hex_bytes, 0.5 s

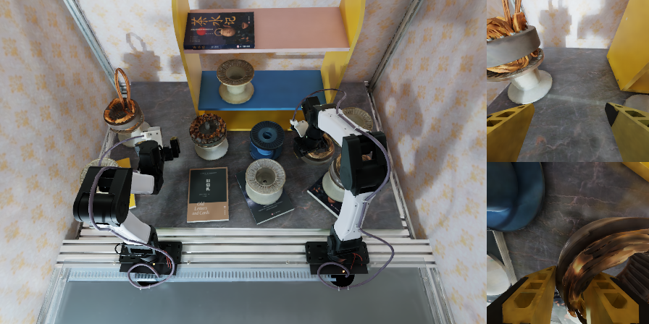R 218 893 533, -7 100 4, 90 5 43, 30. L -327 860 568, -14 38 91, 99 1 15, 93. Camera 949, -1 87 48, 100 1 0

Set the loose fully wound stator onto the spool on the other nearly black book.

7F78008057F78007FEFFF800800800800800800000
